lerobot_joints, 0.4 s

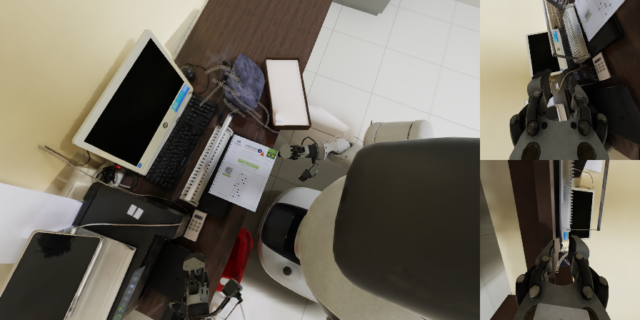R joints -126 -89 114 -92 -158 37 -58, 222 -258 21, 89 46 0, 1 -1 100, 26. L joints 114 -34 -111 -125 127 -23 41, 347 205 248, 47 -82 -34, -32 21 -93, 32. Camera 275 53 960, 10 -23 -97, -92 -39 0
{"right_j1.pos": -126.1, "right_j2.pos": -89.2, "right_j3.pos": 114.1, "right_j4.pos": -92.1, "right_j5.pos": -158.3, "right_j6.pos": 37.4, "right_j7.pos": -58.0, "right_grip.pos": 21, "left_j1.pos": 114.3, "left_j2.pos": -33.6, "left_j3.pos": -111.0, "left_j4.pos": -125.1, "left_j5.pos": 127.3, "left_j6.pos": -23.0, "left_j7.pos": 41.4, "left_grip.pos": 26}

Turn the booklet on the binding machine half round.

{"right_j1.pos": -124.8, "right_j2.pos": -89.7, "right_j3.pos": 113.5, "right_j4.pos": -92.5, "right_j5.pos": -159.8, "right_j6.pos": 36.5, "right_j7.pos": -56.8, "right_grip.pos": 21, "left_j1.pos": 114.3, "left_j2.pos": -33.6, "left_j3.pos": -111.0, "left_j4.pos": -125.1, "left_j5.pos": 127.3, "left_j6.pos": -23.0, "left_j7.pos": 41.4, "left_grip.pos": 25}
